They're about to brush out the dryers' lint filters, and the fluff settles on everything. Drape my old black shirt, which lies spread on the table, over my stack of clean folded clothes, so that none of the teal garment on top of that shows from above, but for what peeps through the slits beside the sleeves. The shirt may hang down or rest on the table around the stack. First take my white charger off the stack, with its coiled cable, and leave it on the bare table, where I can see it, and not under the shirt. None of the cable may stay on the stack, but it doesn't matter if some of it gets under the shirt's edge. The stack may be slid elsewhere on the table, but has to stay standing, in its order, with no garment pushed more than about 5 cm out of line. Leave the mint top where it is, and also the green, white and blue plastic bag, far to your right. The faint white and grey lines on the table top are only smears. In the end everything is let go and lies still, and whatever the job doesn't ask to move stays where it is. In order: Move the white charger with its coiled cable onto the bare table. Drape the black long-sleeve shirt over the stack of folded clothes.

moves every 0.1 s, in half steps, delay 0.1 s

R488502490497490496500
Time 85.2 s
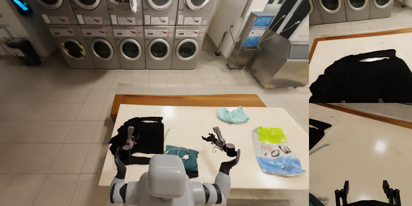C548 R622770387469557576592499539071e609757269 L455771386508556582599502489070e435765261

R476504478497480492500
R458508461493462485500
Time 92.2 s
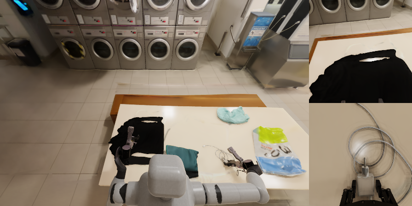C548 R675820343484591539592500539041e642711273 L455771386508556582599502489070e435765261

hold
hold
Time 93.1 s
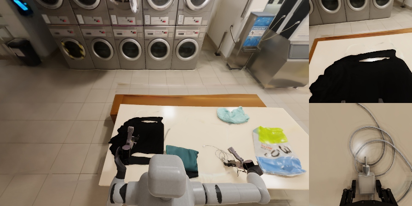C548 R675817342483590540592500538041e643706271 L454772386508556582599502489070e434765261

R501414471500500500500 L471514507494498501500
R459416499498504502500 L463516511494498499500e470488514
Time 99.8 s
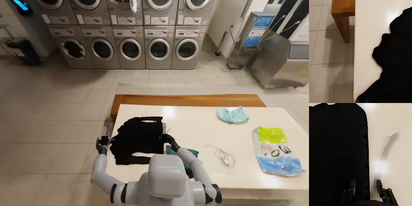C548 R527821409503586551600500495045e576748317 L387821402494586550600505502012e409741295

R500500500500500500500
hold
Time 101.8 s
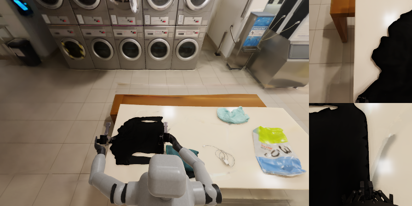C548 R527813409494586550599511494009e583748316 L389814401501587550600498502012e406738293

R471400499504500536492 L521406504502500479490
R473392495503500540492 L525396504502500475490
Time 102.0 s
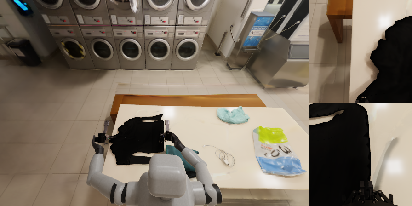C548 R524803408483584552597523494009e587748314 L392806401507586550600490502012e404736292

R472384493503498542492 L523388502504500475490
R486382490503500542492e523514471 L512384500504500475490
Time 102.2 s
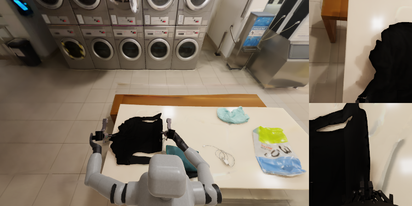C548 R521792407470580552592538495009e590749312 L395795401516585550598480502012e401733291

R498380488503500542492e521516470 L503386493504500475490
R508388486503502540492 L497392492504498479490
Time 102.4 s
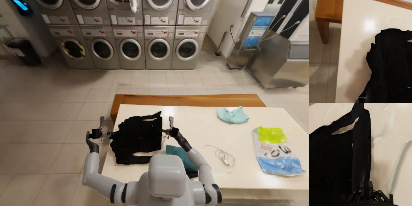C548 R519779406458574552585552496009e593750310 L396785400525583550596471502012e399730291

R516396489503502538492 L498400490502498479490e467442488
R516410489504502532492 L503414491503500481490e463430486
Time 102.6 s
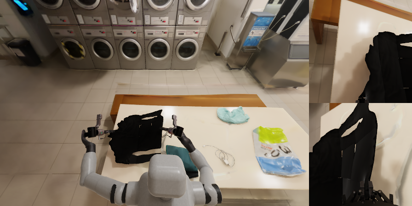C548 R521769405448567553577563495009e596751307 L399774399533579551592461501011e396725289

R516422489503502526492 L490432488500500490490
R511444492502502520492 L494452491499500492490
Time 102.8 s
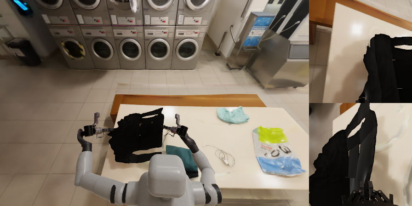C548 R522761403442562553571570496009e598751306 L398767398537578551590457501011e393719288

R511464496502502514492 L495466495
R506484497501500506492 L493486495
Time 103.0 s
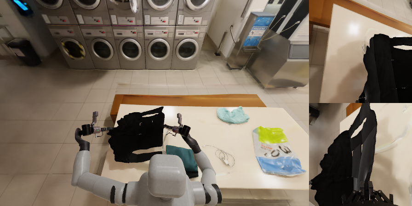C548 R523757402439558554567574496009e599751305 L398763397539577551589455501011e392716288

R502494500 L493494497
hold
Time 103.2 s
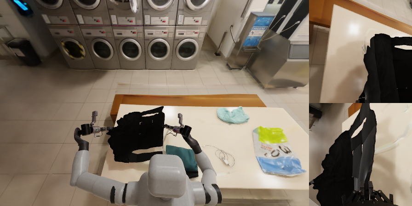C548 R523757402439558554567574496009e600751304 L398763397538577551589455501011e392715288

R498496502
R498496502
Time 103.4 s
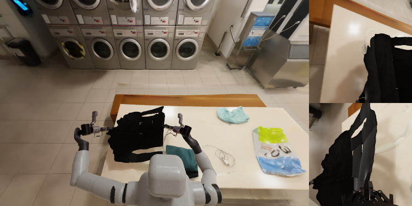C548 R523756402439558554567574496009e600751304 L398763397538577551589455501011e392715288

hold
hold
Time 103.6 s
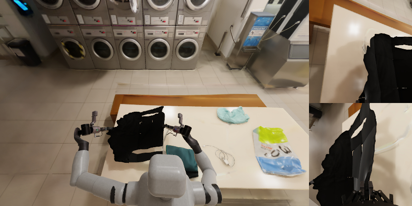C548 R523756402439558554567574496009e599751304 L398763397538577551589455501011e392715288

hold
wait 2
R509500496 L509500496502500498490
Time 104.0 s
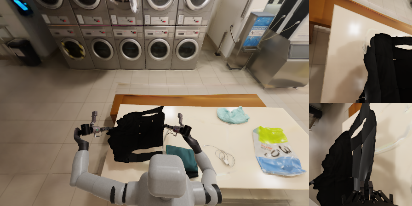C548 R523756402439558554567574496009e600751304 L397763397538577551590455501011e392715287

R519498491 L517498495
R539498479500504500492 L534496488500502498490
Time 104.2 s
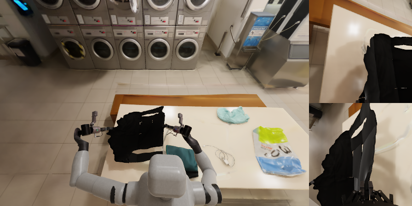C548 R525756402439558554567574496009e601751303 L399763396538577551589455501011e391715286

R554498470 L552492483499504496490e490484477
R574500458500504498492 L571490475499504496490e486476468
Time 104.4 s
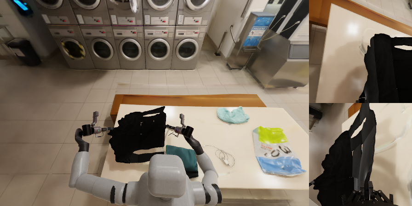C548 R530755399439558555566575495009e604751300 L405761395541576551588452500011e390714284

R587500452502504498492 L576494470500504498490
R602502443502506498492 L593494463499506496490
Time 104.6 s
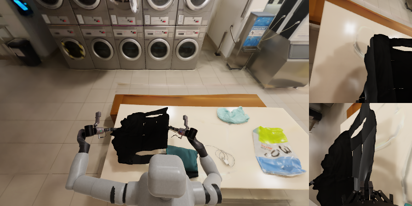C548 R538755395440558556567574494009e610750294 L413760392542575550587451499011e389712281

R609502438500506498492 L602492459499508494490
R618506432499506496492 L612494458499508494490
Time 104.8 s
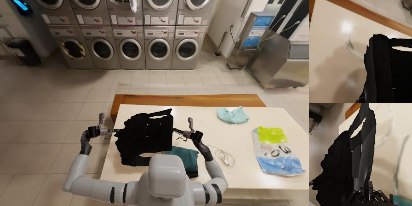C548 R548754388441557557566575493009e617748285 L423759389545574549586449498011e388710278

R625508429499508496492 L620496456499508494490
R629512424497508496492 L626498453499508494490
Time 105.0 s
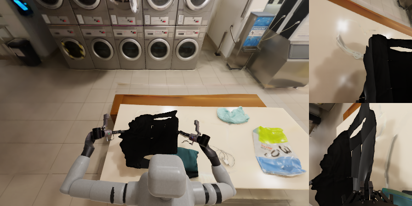C548 R561754382443557559567574492009e623745274 L435758385548573548585447496011e387708276

R633514423497508496492 L629498450499508492490
R633514423497508496492 L629498450499508492490
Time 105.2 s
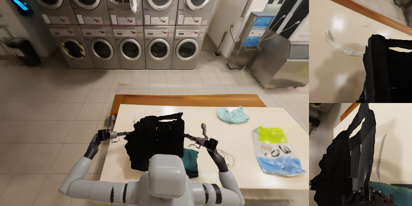C548 R573755375445558560567574491009e626742262 L448757380551572547583445494011e387708275

R630514422498508498492 L629500450499508492490
R625516425498508500492e497468401 L626502453499508492490
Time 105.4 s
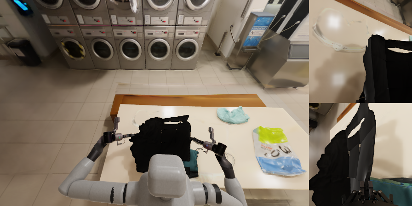C548 R586755367446559561568573490009e626740252 L460757376553571546582443493010e388709275

R625520429498508500492e497464413 L622506454499508492490
R626536431495508497492 L610520458499508492490
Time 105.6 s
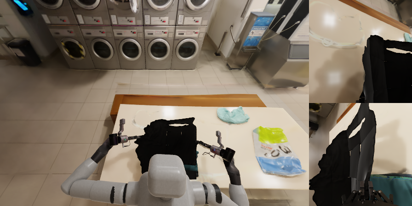C548 R598757360447558562567573489009e625738244 L471758371556570545581442491010e389712277

R621546436496508499492 L599532460499508492490
R609554442498508500492e510442443 L577550466499506492490
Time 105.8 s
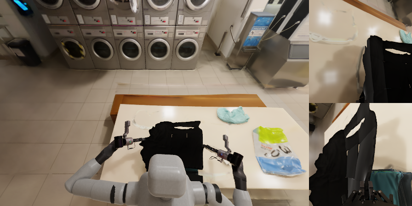C548 R610761354449558563567573487009e625735238 L481761368558569543579440489010e390717279

R606566443496506499492e509452460 L565560466497504492490
R587576450496504499492 L546570472497502494490
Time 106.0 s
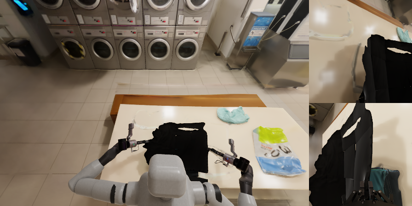C548 R620767349450559564567572486009e625731234 L487767365560568543578438488010e392721280

R568574461 L532572476
R542572476e522458496 L509574484
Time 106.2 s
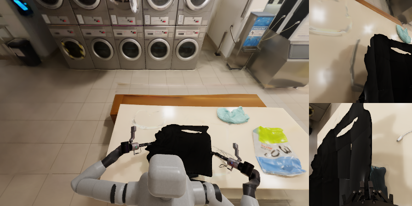C548 R627774345451559564567572485009e626728232 L490773363561567543577438487010e393724280

R530572485e527454505 L498572490
R516568485 L493564495e510528488
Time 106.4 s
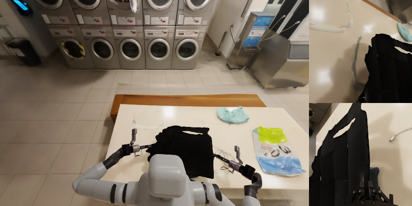C548 R631780344451558565567573485009e628725233 L490780362562567542577437487010e394726279

R510560490 L493558497e512528490
R503540495 L498540498
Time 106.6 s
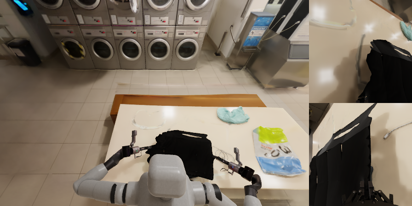C548 R632787343451560564567572484009e629724234 L489786362561567542577437487010e394728278

R500524500e512486508 L500526498
R500512500e509484504 L502512500
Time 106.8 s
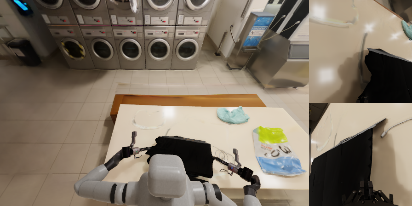C548 R632789344451559565567573485009e630723235 L489789362561567542577437487010e395729277

R501508496 L502506500
R501504496
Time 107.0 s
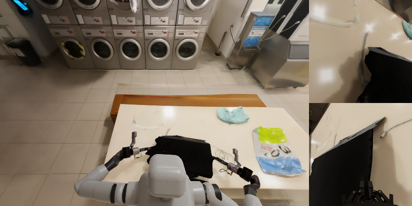C548 R632789344451559564567572484009e631722235 L489789362562567542577437488010e395730277

R499502496
R499502496
